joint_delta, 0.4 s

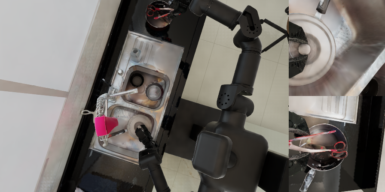R joints -29 -88 32 -72 -56 52 33, 399 -706 397, 39 -6 -92, 6 -99 10, 38. L joints -15 36 -54 -103 49 45 23, 359 67 110, 43 -30 -85, -57 -82 0, 27. Camera 374 -100 1532, 2 -5 -100, -95 -30 0

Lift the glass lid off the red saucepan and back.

R384609493610670600542499 L501500501500500500501473
